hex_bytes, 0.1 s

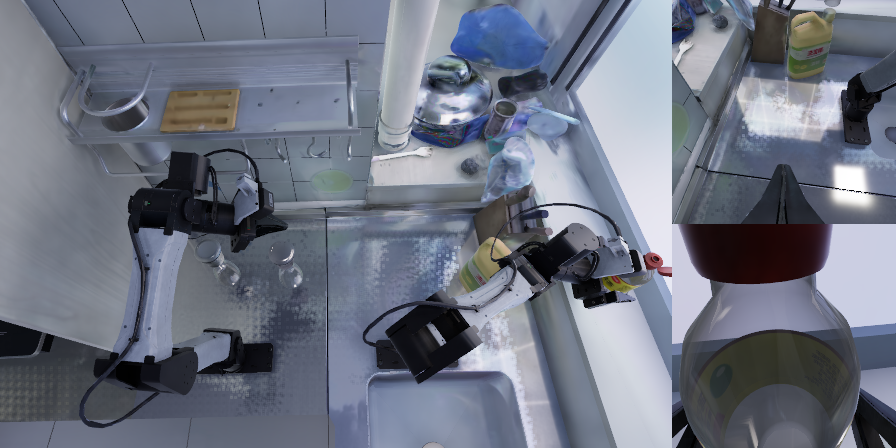R 553 696 242, 97 22 -9, -10 2 -99, 85. L -122 610 321, 85 51 13, 16 -2 -99, 0. Camera 797, -2 88 47, 100 2 0

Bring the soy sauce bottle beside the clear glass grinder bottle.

8007FE8048047F77F9909800800800800800800FFF
